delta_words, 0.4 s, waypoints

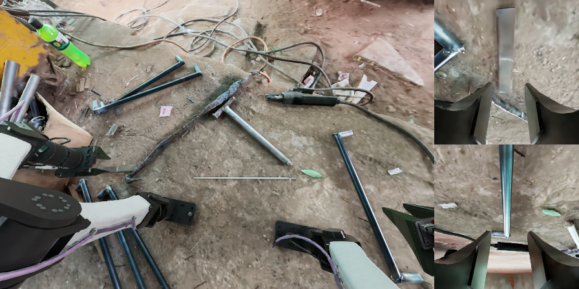R 384 433 -45, -5 98 20, -99 -1 -17, 46. L -456 486 93, -20 98 -2, -8 0 100, 40. Camera 551, -11 95 30, 99 11 0

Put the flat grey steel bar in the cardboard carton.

R right 0 tipaway 0 open 1 L right 1 down 58 near 7 tipaway 2 tipright 1 open 6
